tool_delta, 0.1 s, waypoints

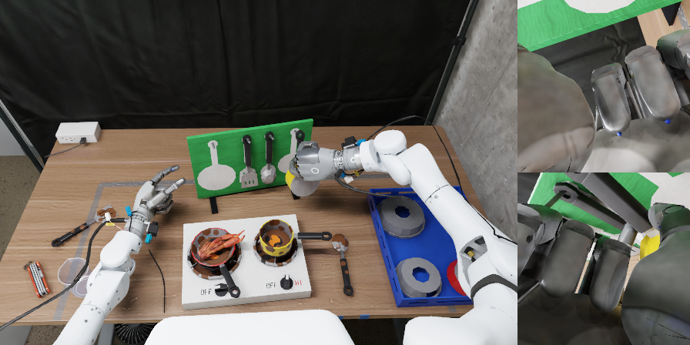R 122 810 764, -22 38 90, 97 3 23, 16, tips -59 -151 230, -56 -174 230, -30 -144 134, -9 -147 130, 10 -154 122. L -221 861 730, 92 -9 39, -31 47 83, 95, tips -74 115 223, -77 229 222, -30 153 127, -9 155 124, 10 161 115. Camera 1013, 0 75 66, 100 0 0

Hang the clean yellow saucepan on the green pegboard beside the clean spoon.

R498500508500500500484i500500500m500500500
